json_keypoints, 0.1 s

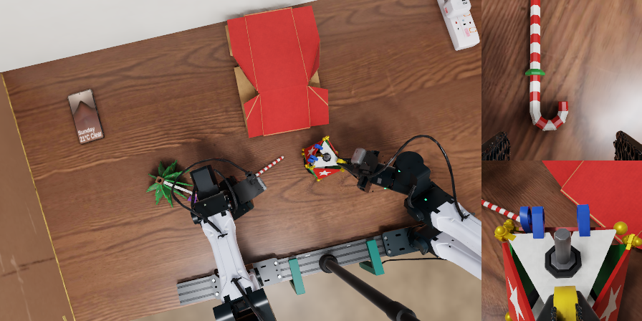R 256 -74 116, 53 69 -48, 79 -61 0, 10. L 238 208 73, 13 -44 -89, -94 -34 3, 57. Camera 209 220 1043, 12 -3 -99, -23 -97 0
{"right": {"points": [191.6, -157.4, 173.9, 243.9, -65.2, 115.8, 267.5, -83.5, 115.7]}, "left": {"points": [222.6, 261.0, 179.6, 201.5, 195.0, 74.2, 274.3, 221.3, 71.6]}}

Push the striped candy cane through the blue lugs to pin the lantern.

{"right": {"points": [191.1, -159.1, 170.8, 248.9, -72.1, 110.9, 264.4, -84.7, 110.8]}, "left": {"points": [227.1, 272.7, 184.4, 209.3, 211.6, 75.5, 282.3, 238.8, 76.2]}}
